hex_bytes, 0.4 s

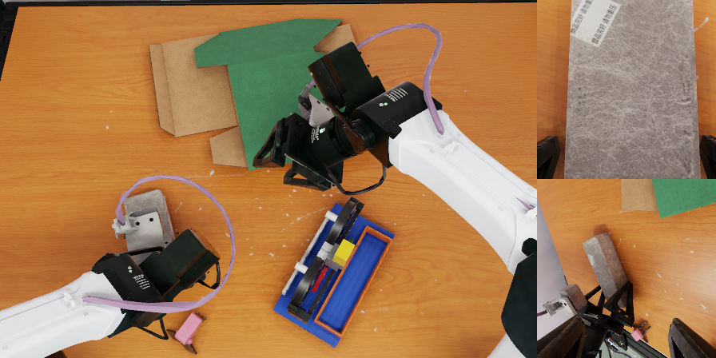R -4 694 314, -67 74 0, 73 66 -17, 56. L -195 832 213, -17 86 48, 95 1 31, 92. Camera 850, -2 92 40, 100 2 0

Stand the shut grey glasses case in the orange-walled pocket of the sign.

8008008008008008006437FC7FE7FC80D7F77F900D
